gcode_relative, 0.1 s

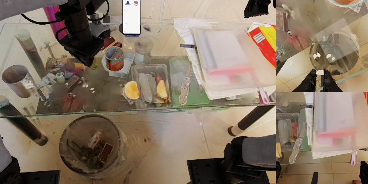R 275 -331 307, 48 -3 -88, -3 -100 1, 94. L 328 100 100, 2 -1 -100, -54 -84 0, 11. Camera -82 0 558, 54 -8 -84, -8 -100 5

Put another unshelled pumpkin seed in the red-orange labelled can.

T2 G91 G1 X10.2 Y-10.0 Z0.3 A0.0 B-0.1 C-0.9 S0.0
